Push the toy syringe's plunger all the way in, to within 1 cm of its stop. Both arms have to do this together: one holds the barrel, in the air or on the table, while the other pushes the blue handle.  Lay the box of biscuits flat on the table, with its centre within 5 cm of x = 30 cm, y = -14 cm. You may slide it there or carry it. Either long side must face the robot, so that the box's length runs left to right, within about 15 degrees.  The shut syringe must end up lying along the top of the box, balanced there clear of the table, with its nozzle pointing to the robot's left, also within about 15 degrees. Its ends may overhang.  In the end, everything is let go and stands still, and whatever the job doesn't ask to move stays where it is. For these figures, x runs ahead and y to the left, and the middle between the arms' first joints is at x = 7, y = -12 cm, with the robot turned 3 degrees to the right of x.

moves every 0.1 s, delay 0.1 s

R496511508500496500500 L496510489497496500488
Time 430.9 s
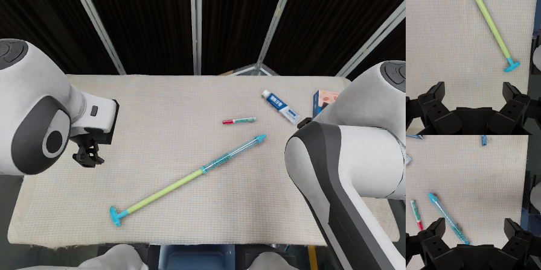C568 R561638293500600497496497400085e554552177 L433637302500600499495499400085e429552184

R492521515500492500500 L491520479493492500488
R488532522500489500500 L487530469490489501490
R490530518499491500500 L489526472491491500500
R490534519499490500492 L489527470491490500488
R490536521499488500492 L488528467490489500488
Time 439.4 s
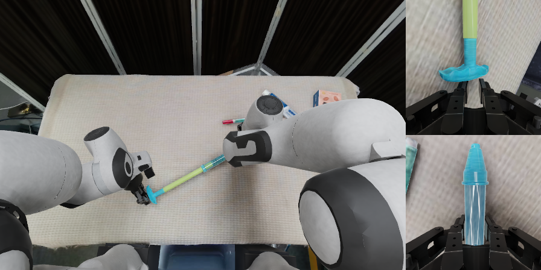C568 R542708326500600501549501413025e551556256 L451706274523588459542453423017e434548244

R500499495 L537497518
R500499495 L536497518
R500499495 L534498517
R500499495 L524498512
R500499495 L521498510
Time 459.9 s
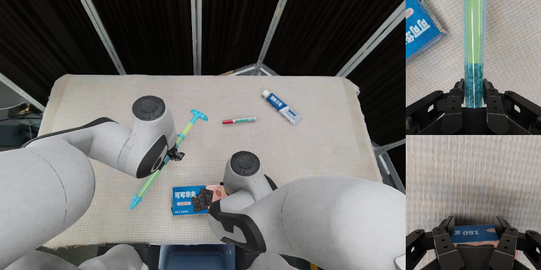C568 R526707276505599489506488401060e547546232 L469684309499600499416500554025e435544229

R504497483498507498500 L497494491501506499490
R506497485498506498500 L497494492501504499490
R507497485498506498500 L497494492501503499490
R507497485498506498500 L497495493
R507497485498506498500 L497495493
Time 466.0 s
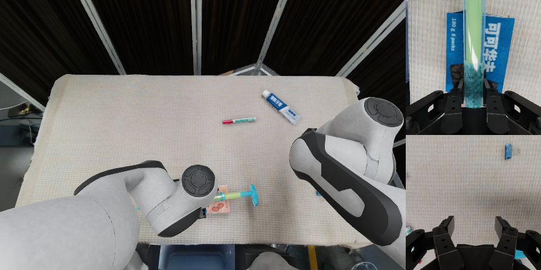C568 R579670302498600502498502400060e558544204 L497695273500600498487502599025e438545228

R517505503498497498500 L502504504502503501490
R517505503498497498500 L502504504
R516505503498497498500 L502504504
R511504503 L502504505
R505503502 L501504505
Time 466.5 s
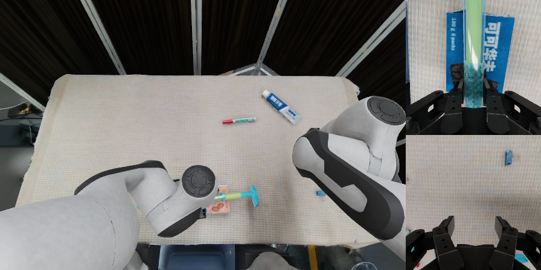C568 R583672303499600500501500400060e559544206 L497695272500600499489501599025e438545229

R501501502 L502504504
L502504504
L502503504
L502503504
L502503504
L502503504
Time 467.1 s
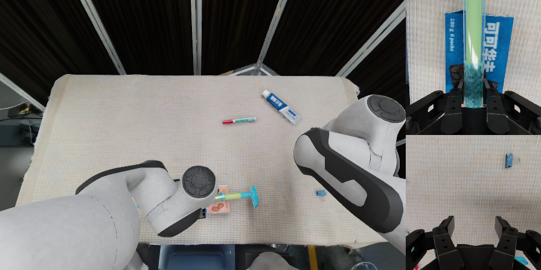C568 R583672303500600499501499400060e559544208 L497695273500600499489501599025e439545229

L502503504
L502503504
L502502503
L501501502
hold
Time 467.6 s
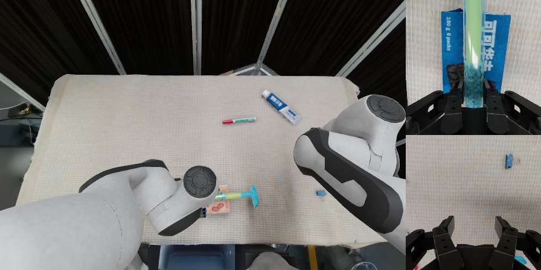C568 R584672303500600499501499400060e559544208 L497696274500600500490500600025e440545229

hold
hold
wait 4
L500500499500499500531
L500500499500499500531
L500500499500499500531
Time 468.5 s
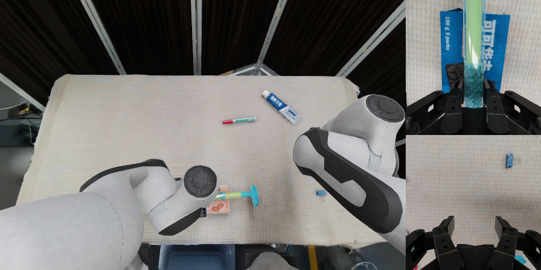C568 R583672303500600499502499400060e559544208 L497696274500600500490500599032e440545230

L500500499500499500523
L500500499500500500514
L500500499500500500507
hold
hold
